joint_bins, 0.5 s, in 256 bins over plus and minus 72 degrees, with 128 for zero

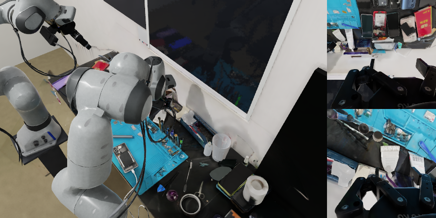R joints 16 19 15 -125 -11 150 15, 516 1 111, 12 7 -99, -42 91 1, 69. L joints 1 -63 8 -162 4 126 7, 349 349 387, 46 -2 -89, 3 100 -1, 87. Camera -3 -650 1057, 42 50 -76, 77 -64 0

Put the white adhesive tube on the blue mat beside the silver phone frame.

129 133 126 129 126 132 130 202 128 128 128 128 128 128 128 255
